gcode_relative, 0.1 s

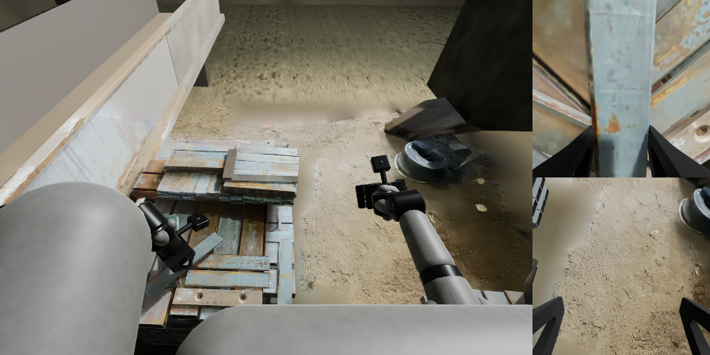R 597 -275 106, 74 -12 -66, 3 -98 21, 89. L 396 283 50, 9 -13 -99, -70 -72 4, 42. Base. Camera 64 61 717, 69 0 -72, 0 -100 0

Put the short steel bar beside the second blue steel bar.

T2 G91 G1 X7.9 Y-15.1 Z0.1 A-0.2 B-0.3 C-6.7 S25.0
